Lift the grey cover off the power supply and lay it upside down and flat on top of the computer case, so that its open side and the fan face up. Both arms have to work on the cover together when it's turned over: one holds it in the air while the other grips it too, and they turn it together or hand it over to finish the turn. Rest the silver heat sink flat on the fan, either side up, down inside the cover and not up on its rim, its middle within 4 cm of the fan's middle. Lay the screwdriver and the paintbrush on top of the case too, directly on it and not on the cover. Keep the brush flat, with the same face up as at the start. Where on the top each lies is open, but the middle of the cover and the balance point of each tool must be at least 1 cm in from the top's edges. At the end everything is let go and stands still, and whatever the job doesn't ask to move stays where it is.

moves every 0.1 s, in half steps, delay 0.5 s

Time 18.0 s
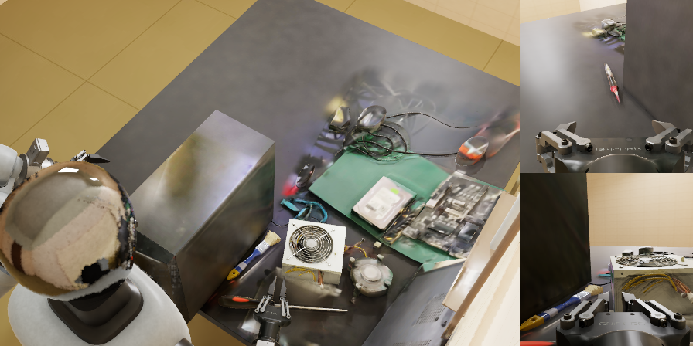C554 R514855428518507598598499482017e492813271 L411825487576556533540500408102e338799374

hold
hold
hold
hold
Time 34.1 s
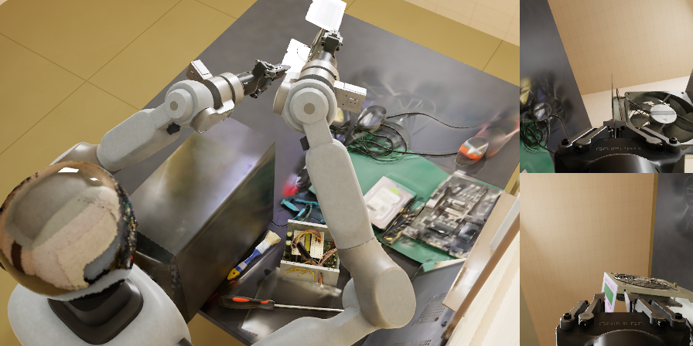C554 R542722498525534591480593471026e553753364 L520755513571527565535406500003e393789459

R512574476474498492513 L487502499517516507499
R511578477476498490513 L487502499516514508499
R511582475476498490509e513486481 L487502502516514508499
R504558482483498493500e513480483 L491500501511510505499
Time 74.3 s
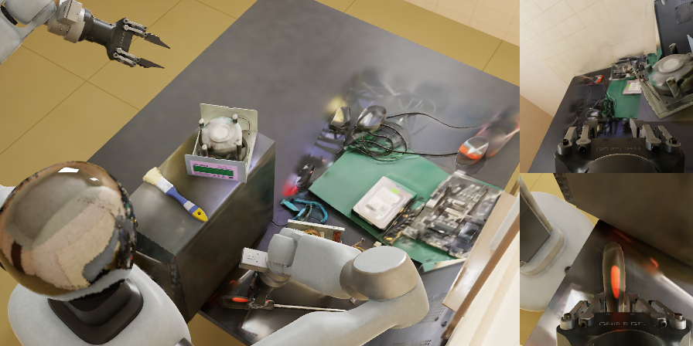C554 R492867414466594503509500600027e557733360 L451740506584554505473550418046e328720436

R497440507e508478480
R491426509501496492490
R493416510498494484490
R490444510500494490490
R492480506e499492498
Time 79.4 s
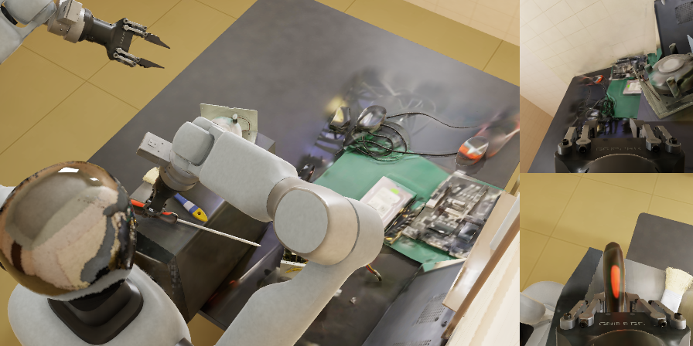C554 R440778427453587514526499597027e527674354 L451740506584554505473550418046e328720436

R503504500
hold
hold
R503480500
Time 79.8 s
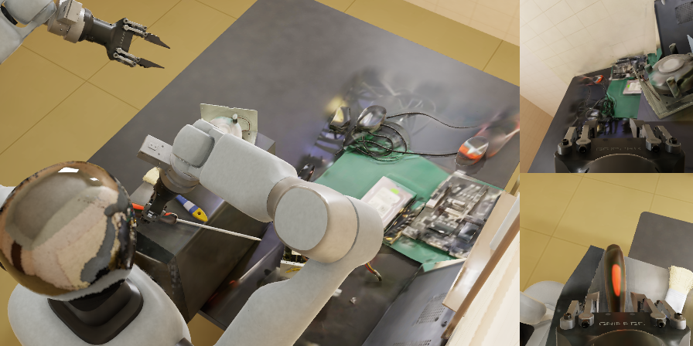C554 R440779427453587513526500597048e527675354 L451740506584554505473550418046e328720436

R503458500
R508430504
R510416503
R515404504
R518398501
R512436506e484476465
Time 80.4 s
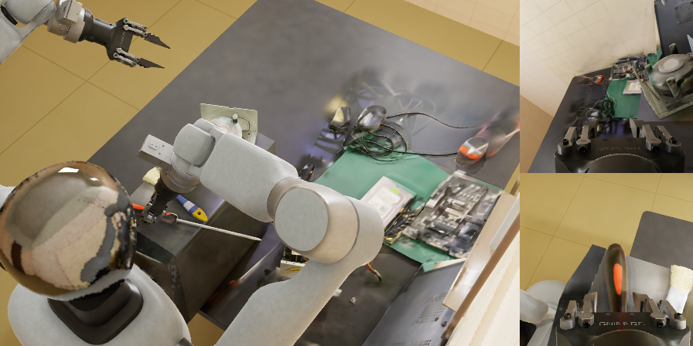C554 R441776426452587512526501597048e527674352 L451740506584554505473550418046e328720436

R504476509e485486486
R504502502
hold
hold
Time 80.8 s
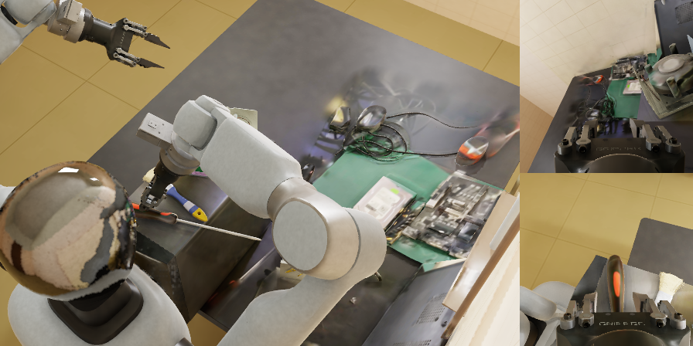C554 R443759425452587511525501597048e526670346 L451740506584554505473550418046e328720436

hold
hold
hold
hold
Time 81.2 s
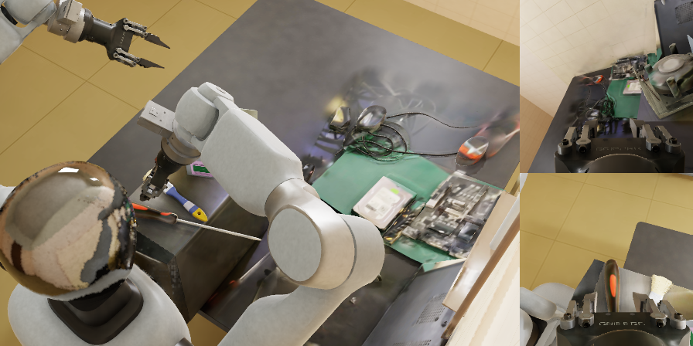C554 R444755426452587513526500597048e524667342 L451740506584554505473550418046e328720436

hold
hold
hold
hold
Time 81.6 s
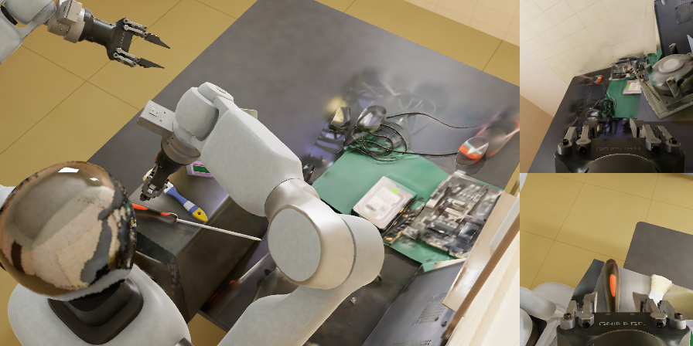C554 R444756426452587513526500597048e524667342 L451740506584554505473550418046e328720436

hold
hold
hold
hold
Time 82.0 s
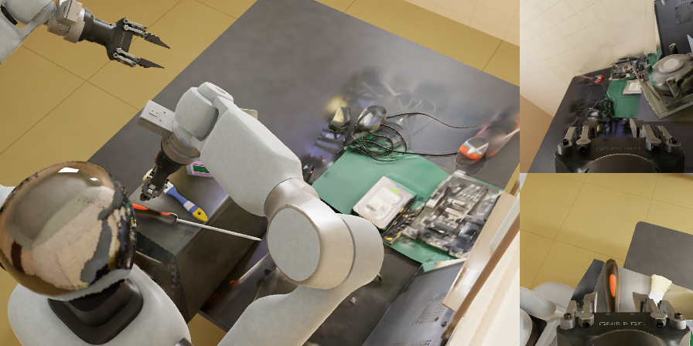C554 R444756426452587513526500597048e524667342 L451740506584554505473550418046e328720436

done
